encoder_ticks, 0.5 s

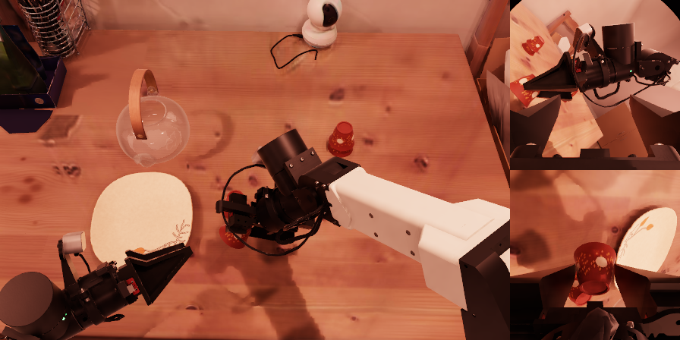R joints 35 114 81 -29 -20 37, 352 19 82, 15 55 -83, -9 84 54, 43. L joints -18 82 10 76 41 -58, 265 98 181, 52 -85 3, -49 -27 83, 70. Camera -12 -10 769, 58 1 -82, 0 -100 -1
2450,3344,2967,1718,1817,2470,43,1845,2984,2156,2917,2513,1388,70

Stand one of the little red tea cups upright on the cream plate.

2379,3270,2845,1844,1598,2636,30,1798,3027,2173,2948,2459,1398,70
